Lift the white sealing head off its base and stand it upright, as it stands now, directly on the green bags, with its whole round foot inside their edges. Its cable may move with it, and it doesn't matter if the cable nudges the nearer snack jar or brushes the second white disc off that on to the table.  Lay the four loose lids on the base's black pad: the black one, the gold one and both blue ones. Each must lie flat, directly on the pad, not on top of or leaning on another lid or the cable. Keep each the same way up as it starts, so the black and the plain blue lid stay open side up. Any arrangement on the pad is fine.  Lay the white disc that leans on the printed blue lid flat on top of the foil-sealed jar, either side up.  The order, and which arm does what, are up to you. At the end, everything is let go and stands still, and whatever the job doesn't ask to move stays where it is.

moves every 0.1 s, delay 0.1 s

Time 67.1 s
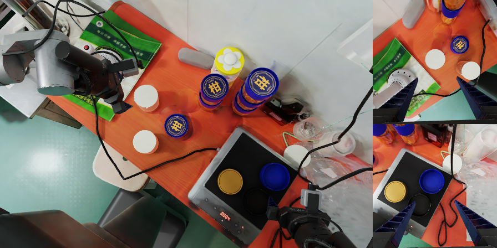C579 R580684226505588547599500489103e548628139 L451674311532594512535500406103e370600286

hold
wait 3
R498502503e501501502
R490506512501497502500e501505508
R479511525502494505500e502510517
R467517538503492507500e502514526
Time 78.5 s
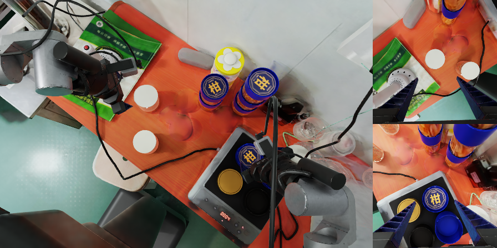C579 R557687261478589540588500548103e560620171 L451674311532594512536500407103e369600286

done
